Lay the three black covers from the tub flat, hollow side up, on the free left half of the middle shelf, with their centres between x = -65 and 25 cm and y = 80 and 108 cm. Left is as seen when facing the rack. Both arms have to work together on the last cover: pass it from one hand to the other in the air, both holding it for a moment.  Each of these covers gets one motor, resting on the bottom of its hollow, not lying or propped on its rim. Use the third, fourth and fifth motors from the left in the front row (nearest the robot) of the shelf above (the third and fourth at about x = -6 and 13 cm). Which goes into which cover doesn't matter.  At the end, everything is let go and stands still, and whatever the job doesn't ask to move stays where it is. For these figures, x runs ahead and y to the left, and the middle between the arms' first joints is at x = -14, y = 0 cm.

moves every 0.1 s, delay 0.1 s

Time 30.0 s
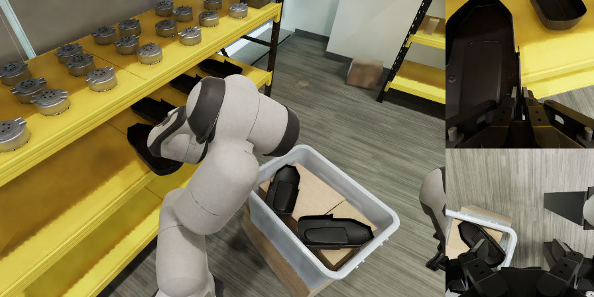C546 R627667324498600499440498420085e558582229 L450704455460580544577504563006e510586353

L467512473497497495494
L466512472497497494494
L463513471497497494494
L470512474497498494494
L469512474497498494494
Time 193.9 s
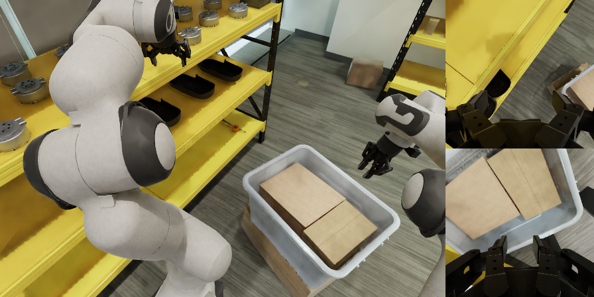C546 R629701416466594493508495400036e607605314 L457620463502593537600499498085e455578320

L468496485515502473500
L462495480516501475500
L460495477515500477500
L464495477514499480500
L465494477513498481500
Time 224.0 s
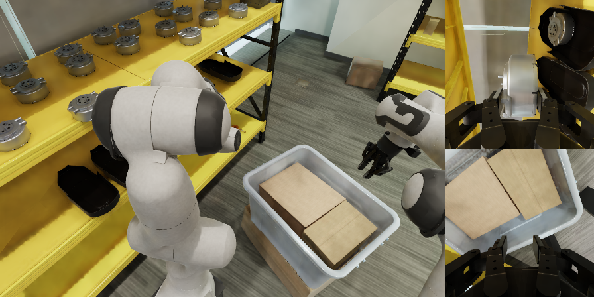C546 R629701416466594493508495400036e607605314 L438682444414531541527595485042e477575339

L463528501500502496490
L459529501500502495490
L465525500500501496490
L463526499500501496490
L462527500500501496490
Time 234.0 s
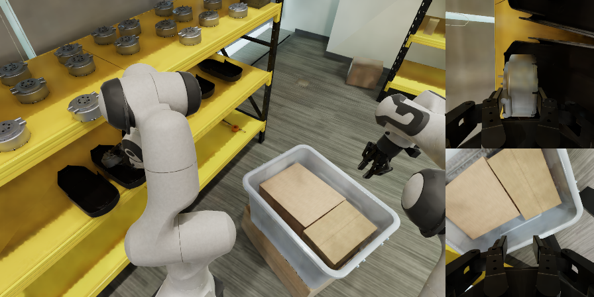C546 R629701416466594493508495400036e607605314 L387721453422547541541588478042e463593379

L499500501501500501528
L501502500500500500520
L502505499500500499507
L502506498
L502506498
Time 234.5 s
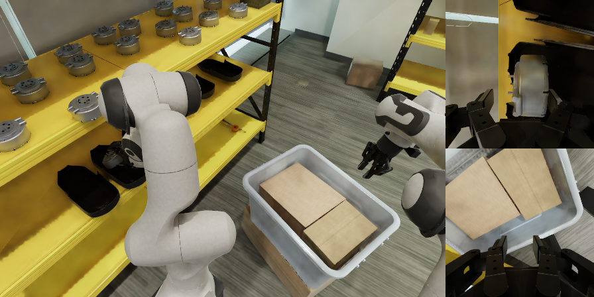C546 R629701416466594493508495400036e607605314 L387720454421545542540589479070e463592379

L502506498
L502505499
L501504500
L500504501
L500503501
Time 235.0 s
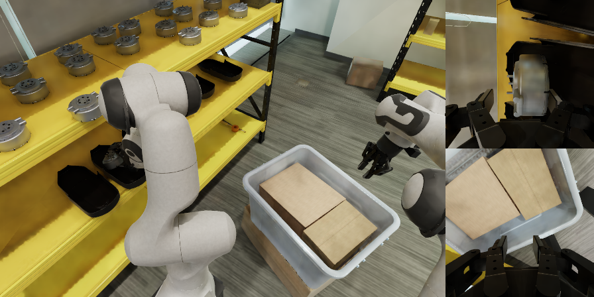C546 R629701416466594493508495400036e607605314 L387721453421546542540589478070e463592379

L505506499
L510508496
L518501492
L525493488
L531477484
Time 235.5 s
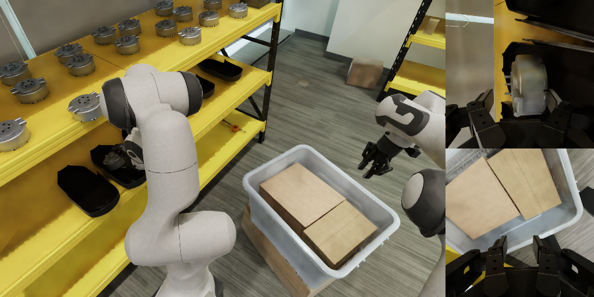C546 R629701416466594493508495400036e607605314 L390722452422547542541588478070e464592378

L536462480
L540449477501497502500
L542444473500496502500
L549441470500494505500
L555441467500492507500
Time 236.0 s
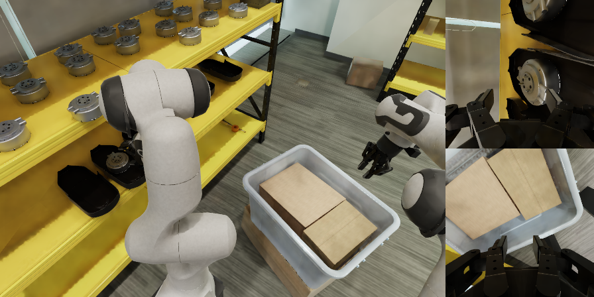C546 R629701416466594493508495400036e607605314 L404710448421544543540590480070e469584365

L561442467501491510508
L564444467500491511508
L562444466500490512511
L559444466500489512500
L548439463500488512507
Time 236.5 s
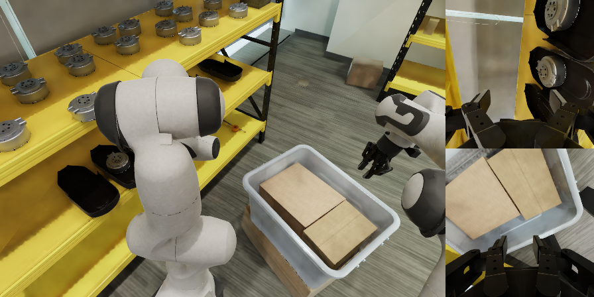C546 R629701416466594493508495400036e607605314 L427689441412530536528595490081e475576345

L539435461500488512500
L520431458500487512500
L506428455500487512500
L489429452499487511500
L479431450499487509500
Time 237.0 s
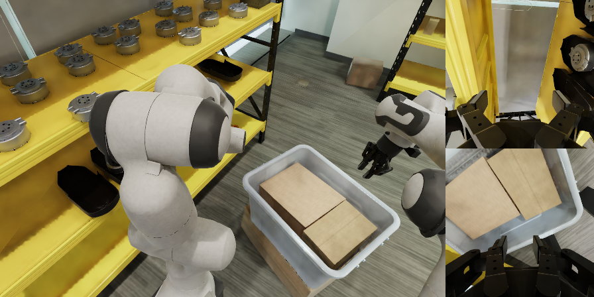C546 R629701416466594493508495400036e607605314 L437665432404512526512599498085e476574331

L473433450499488508500
L471434450499488507500
L467433461498491504500
L463432472497494502500
L472451482496497501500
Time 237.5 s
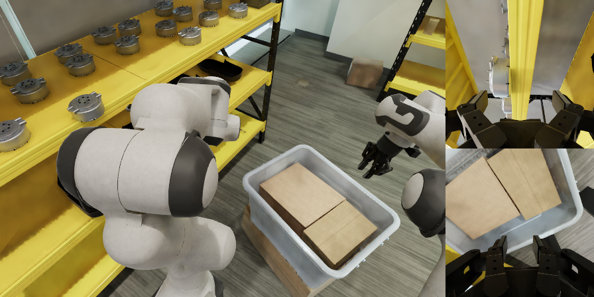C546 R629701416466594493508495400036e607605314 L427639420401500514500600503085e472576312

L481472486496498500500
L491491492496499499500
L497502497495500499500
L498506499494500499500
L498506499494500499500
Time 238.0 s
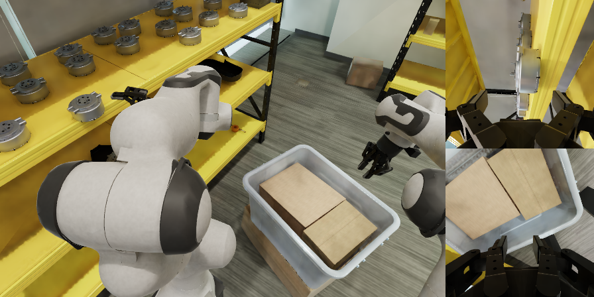C546 R629701416466594493508495400036e607605314 L422628417401498511499600504085e470579302

L498505499496500499500
L498503498
L499501499
hold
hold
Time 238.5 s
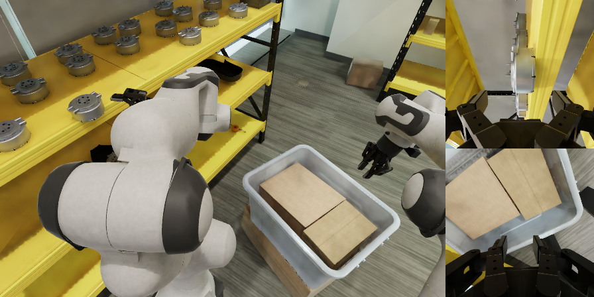C546 R629701416466594493508495400036e607605314 L421630416401500511500600500085e470579301

hold
hold
hold
hold
hold
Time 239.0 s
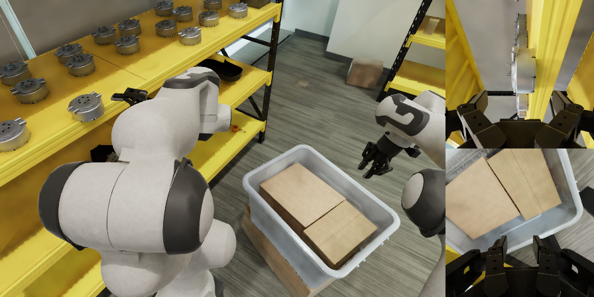C546 R629701416466594493508495400036e607605314 L422629417401499512499600500085e471579301

L486500500
L475501501
L468501502
L467500503
L471499503
L477498504
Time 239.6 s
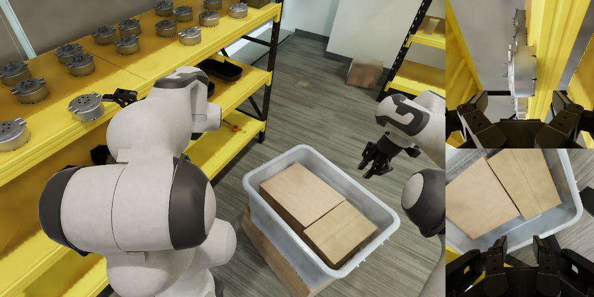C546 R629701416466594493508495400036e607605314 L413630416401500511500600500085e471579301

L482498505
L486497505
L487497506
L487497506
L487497506
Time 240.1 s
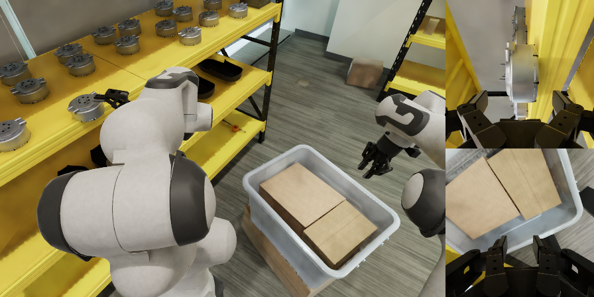C546 R629701416466594493508495400036e607605314 L408630417401500511500600500085e471579301

L486498506
L489498506
L492498506
L495498506
L496498506
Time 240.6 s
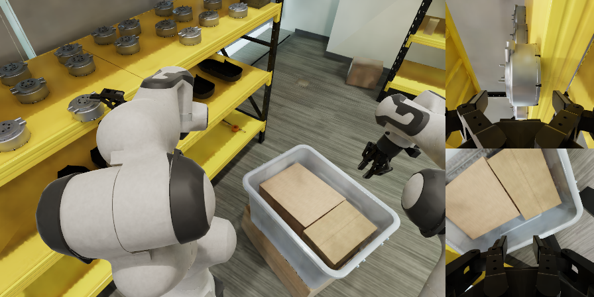C546 R629701416466594493508495400036e607605314 L405630417401500511500600500085e471579301

L496499505500501501460
L497500504500501500460
L499501503500500500460
L501501503500500500460
L502501502500500500460
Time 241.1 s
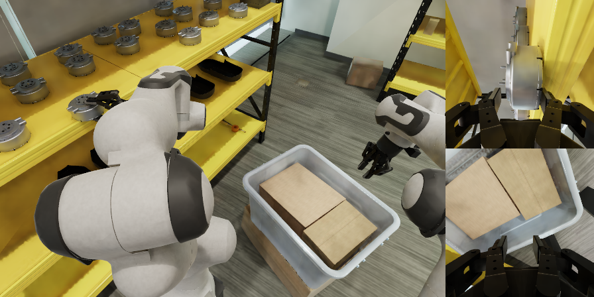C546 R629701416466594493508495400036e607605314 L404630418401500512500600500047e471579301

L502499502500500501460
L502497501501500501460
L501497500501500501460
L501497500
L500497499
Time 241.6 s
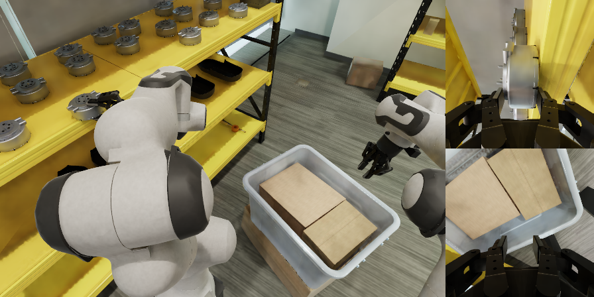C546 R629701416466594493508495400036e607605314 L404630418401501512500600499042e470579302

L500497499
L500497499
L500497499
L500497499
L499497498
L499497499
L500497499
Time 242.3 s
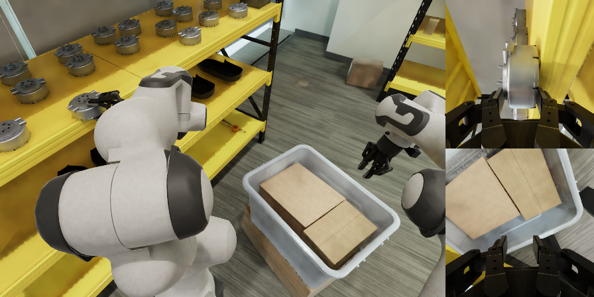C546 R629701416466594493508495400036e607605314 L404630418401500512500600500042e470579302

L500498500
hold
hold
L510494496
L520489491
L534490485
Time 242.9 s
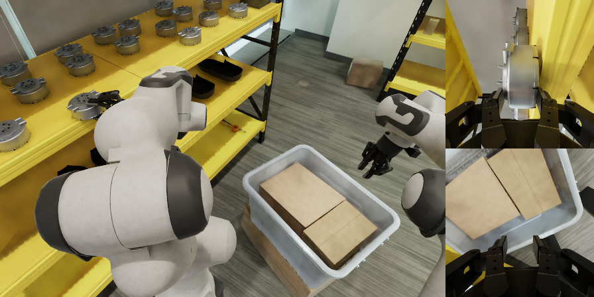C546 R629701416466594493508495400036e607605314 L405629418401499512499600500042e470579302

L544493478
L549498472499500497490
L539501472498500497490
L535513475496500495490
L532524479494500493490
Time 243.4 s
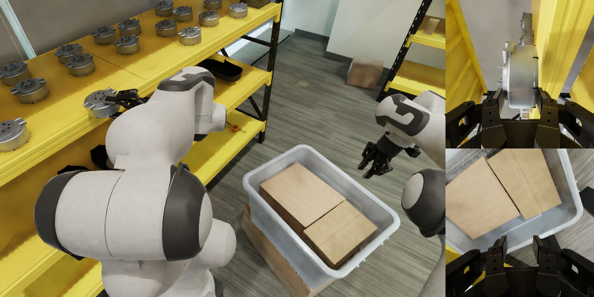C546 R629701416466594493508495400036e607605314 L420627415401498513498600502042e470580299

L533532483492500491490
L525539493490500491490
L516544501489500490490
L508549508488499490490
L503544510490499490490
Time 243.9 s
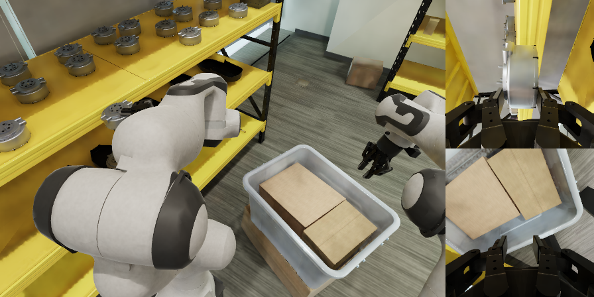C546 R629701416466594493508495400036e607605314 L429637414401506514506600496042e469580300

L501546513490499489490
L499547515491499488490
L498551517491499487490
L499543513493498489490
L494544510494498489490
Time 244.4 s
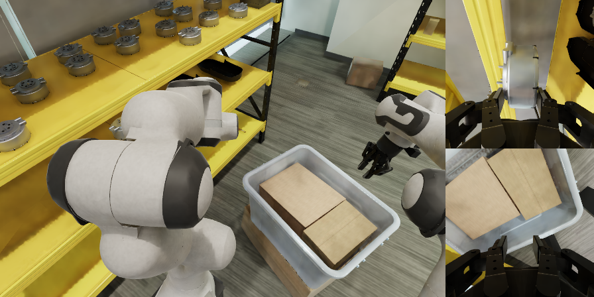C546 R629701416466594493508495400036e607605314 L429652419403517515514598484042e471577310

L489546507495498489490
L484550506495499487490
L485541503496499489490
L479537501498500491490
L474534499500502492490
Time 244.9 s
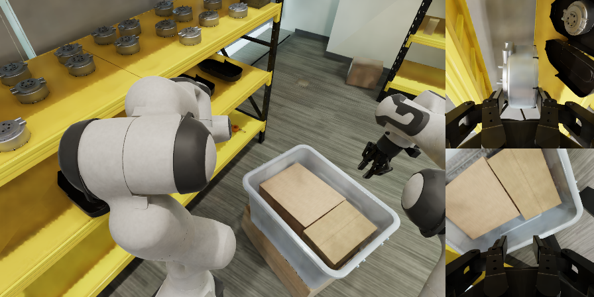C546 R629701416466594493508495400036e607605314 L425667422405528513525594478042e471575320

L469537497501503492490
L474532494501502493490
L472531487501502493490
L471530485502503493490
L467531483503504492490
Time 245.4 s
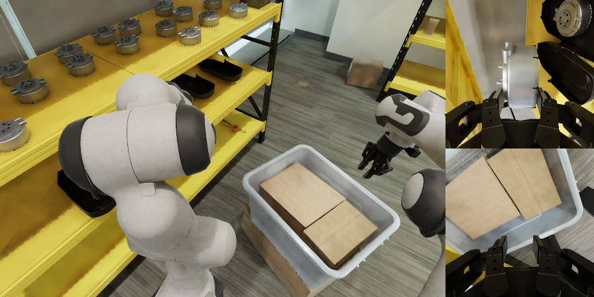C546 R629701416466594493508495400036e607605314 L414676422407533516529593477042e470575324

L473527483503503493490
L472527482503502493490
L472527483504503493490
L469530483504503492490
L475527484503502492490
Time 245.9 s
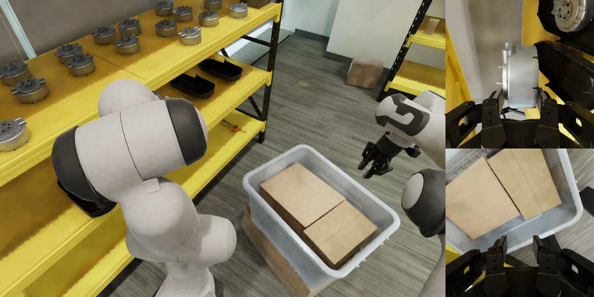C546 R629701416466594493508495400036e607605314 L401684418409537522532592479042e468575324

L474528482503502492490
L473528484503503493490
L471529485504503492490
L474525487503501492490
L476523489503501493490
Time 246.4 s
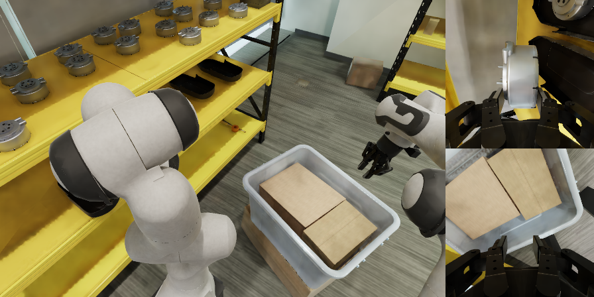C546 R629701416466594493508495400036e607605314 L389692412412540527536591481042e466575328

L480520493503501493490
L483519494503501493490
L486518494502501493490
L488516494502500494490
L491514494502500494490
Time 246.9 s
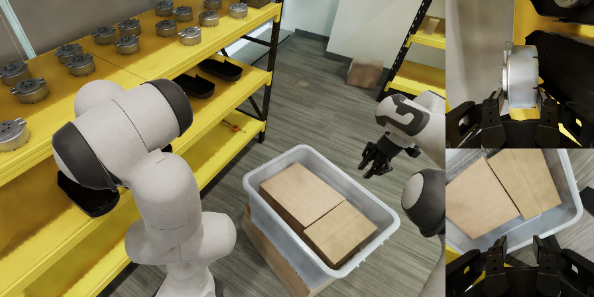C546 R629701416466594493508495400036e607605314 L381698410414542530538591482042e464575334

L493513494502500494490
L494512494502500494490
L494511494501500494490
L494511493501499494490
L496509494501499494490
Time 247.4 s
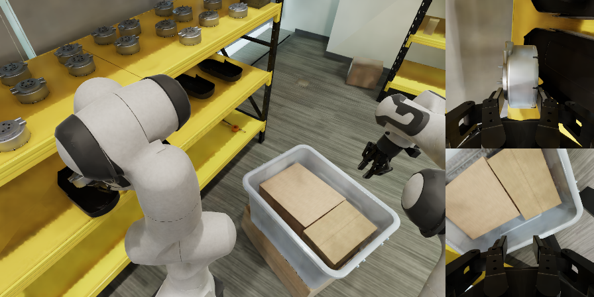C546 R629701416466594493508495400036e607605314 L377700409415542532538591482042e463576339

L499508494501499494490
L501507495501499495490
L502506495502499495490
L503506495502499495490
L503505495502498495490
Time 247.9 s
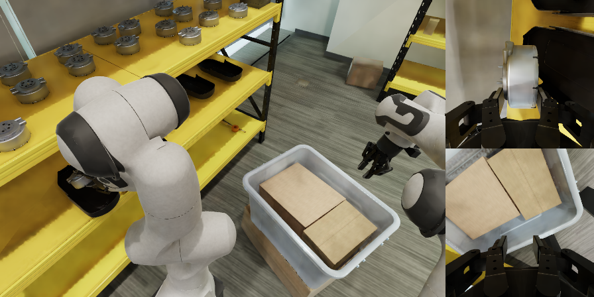C546 R629701416466594493508495400036e607605314 L376701409416543532539590482042e462576340

L502504495501498496490
L501502496500499497490
hold
hold
L501498501
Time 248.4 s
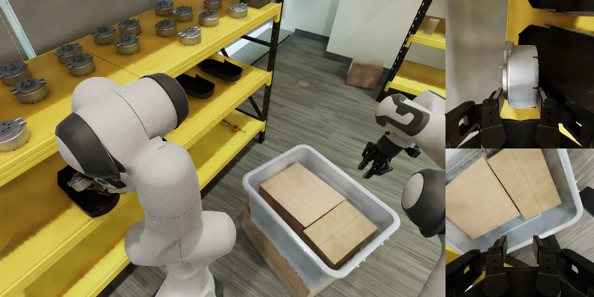C546 R629701416466594493508495400036e607605314 L376703407417546531543589483042e462576340

L501498501
L501499501
L501499501
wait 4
L493509508
L485520515
L482524517
L477534521
L476540523
